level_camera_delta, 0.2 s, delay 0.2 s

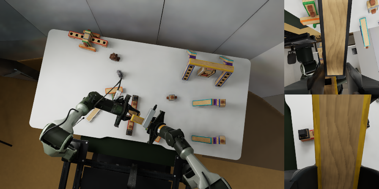R 33 1136 -19, -44 87 23, 38 -5 92, 31. L -31 1116 24, 85 43 -30, 40 -14 91, 31. Camera 1295, 0 99 11, 100 0 0

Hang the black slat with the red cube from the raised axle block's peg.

R500500500500500500469 L510503484488499498469
